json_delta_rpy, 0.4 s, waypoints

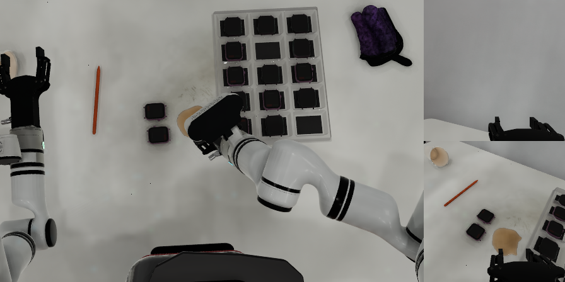R 351 -22 56, 45 28 -85, 55 -83 2, 45. L 484 317 141, 100 7 -1, 7 -98 19, 62. Camera 96 -9 1033, 23 -1 -97, -6 -100 0

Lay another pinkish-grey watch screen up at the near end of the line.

{"right": {"position": {"x": -3.8, "y": -45.5, "z": 2.6}, "rotation": {"roll": 1.1, "pitch": 0.5, "yaw": -27.8}, "grip": 0.72}}
